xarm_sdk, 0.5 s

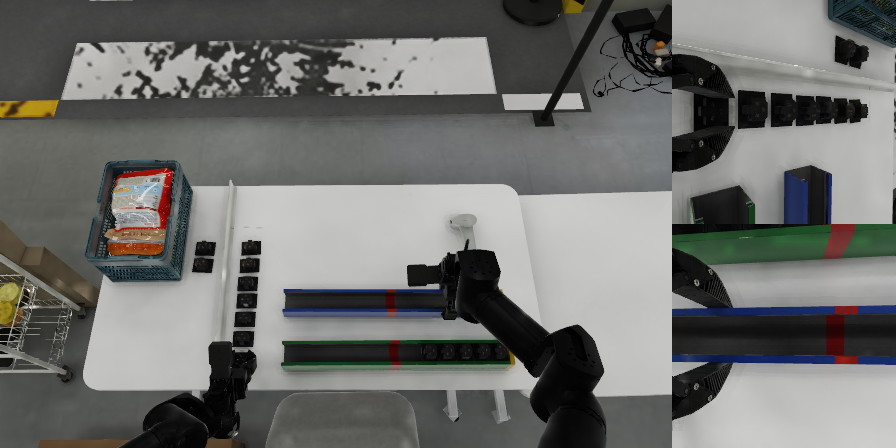R 487 -278 40, 0 1 -100, 100 -4 0, 63. L 369 255 29, 61 -2 -79, -3 -100 0, 34. Camera 70 6 1362, 45 0 -90, -4 -100 -1
right.set_servo_cartesian([486.9, -278.3, 39.7, -179.9, -0.3, 87.5])
right.set_gripper_position(566)
left.set_servo_cartesian([368.9, 255.1, 29.0, 179.7, -38.0, -1.7])
left.set_gripper_position(310)

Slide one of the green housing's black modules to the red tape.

right.set_servo_cartesian([487.9, -278.2, 40.5, -180.0, -0.3, 87.5])
right.set_gripper_position(702)
left.set_servo_cartesian([367.4, 244.6, 74.5, 180.1, -38.0, -5.6])
left.set_gripper_position(850)
